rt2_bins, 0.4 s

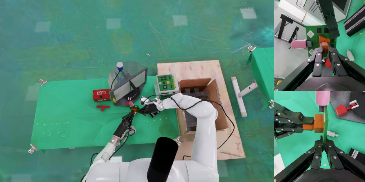R 431 39 119, 7 60 -79, 86 -44 -26, 4. L 420 89 134, 84 -50 -22, -44 -39 -81, 12. Camera 53 59 1468, 38 0 -93, -2 -100 -1

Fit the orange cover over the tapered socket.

0 129 128 128 128 127 127 255 127 128 127 128 128 128 193
